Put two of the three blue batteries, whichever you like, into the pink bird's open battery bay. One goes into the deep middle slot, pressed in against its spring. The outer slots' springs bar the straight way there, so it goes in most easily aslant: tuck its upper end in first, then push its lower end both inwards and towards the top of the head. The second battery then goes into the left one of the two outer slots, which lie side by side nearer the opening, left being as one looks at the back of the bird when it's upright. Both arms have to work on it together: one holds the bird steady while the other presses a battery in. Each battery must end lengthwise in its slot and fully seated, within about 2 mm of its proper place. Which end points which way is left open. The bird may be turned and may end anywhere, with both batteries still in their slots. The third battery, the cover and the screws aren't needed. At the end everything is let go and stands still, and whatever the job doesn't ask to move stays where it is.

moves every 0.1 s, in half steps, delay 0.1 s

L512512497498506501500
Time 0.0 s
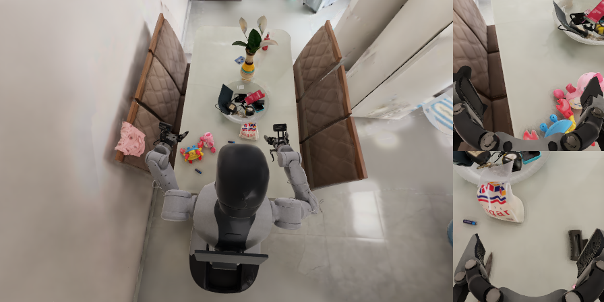C570 R576757371491556582600503509121e615768267 L430754381531528591595500468121e437780263

L525522493496512502500
L553550486493524503500
L573570481492534506500
L585584478488540508500
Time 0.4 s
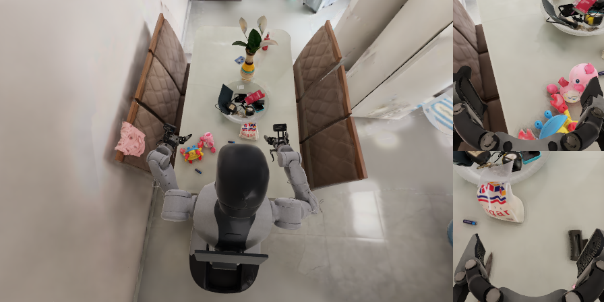C570 R576757371491556582600503509121e615768267 L437760379541531586590501456121e435779261

L588586476488542508500e452488478
L587584475487540506500e442484485
L584586472488540508500
L561562480492530506500
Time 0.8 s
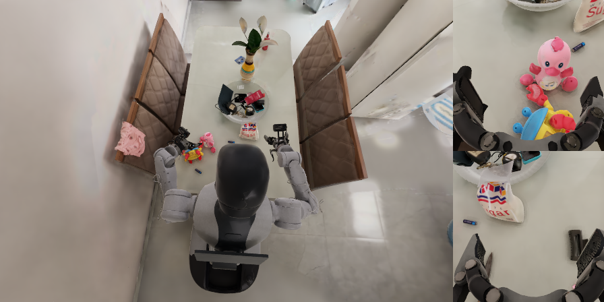C570 R576757371491556582600503509121e615768267 L455776374562540568574502432121e428777257

L540540490495518503500e456484505
L517516499498508501500e461486501
L505514496
L501504497
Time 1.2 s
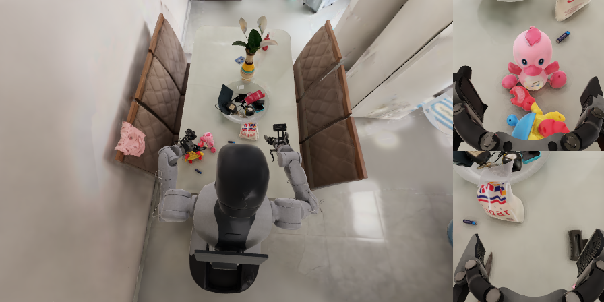C570 R576757371491556582600503509121e615768267 L462783373568543559565501424121e422776258

hold
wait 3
L514510511
L531520523
L544522532499502498493e491498528
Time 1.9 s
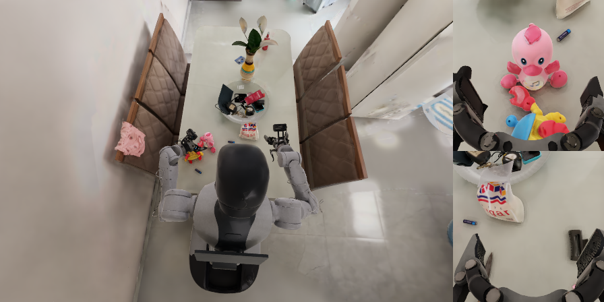C570 R576757371491556582600503509121e615768267 L464785374568544559565501424121e423776259

L547522535499502498493e481494531
L540526530499502503486
L540524530500500500490
L530516526502500499482
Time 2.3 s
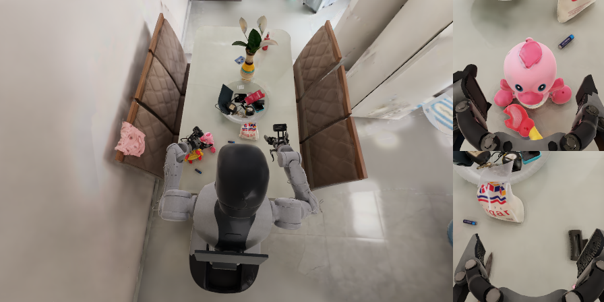C570 R576757371491556582600503509121e615768267 L472790380568544558565501424109e422776265

L523510520499500498486e483492521
L513504514499500498480e472488515
L509504505501502502486
L505504502500502500460
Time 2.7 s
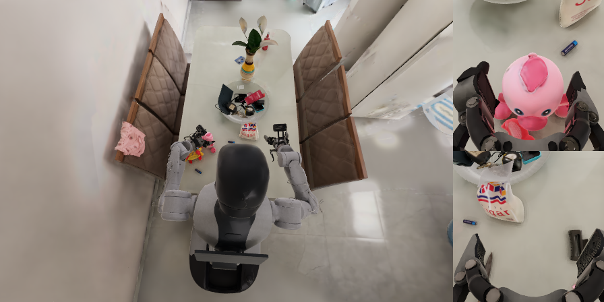C570 R576757371491556582600503509121e615768267 L476792383568544559565501424086e421775268

L503504501500500500460
L500502500500500500460
L500504500500500500460
L500502500500500500460
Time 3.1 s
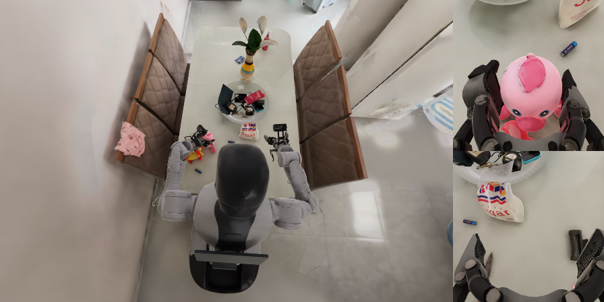C570 R576757371491556582600503509121e615768267 L477792384568543559565501424069e421775269

L500502500498500501460
hold
hold
hold
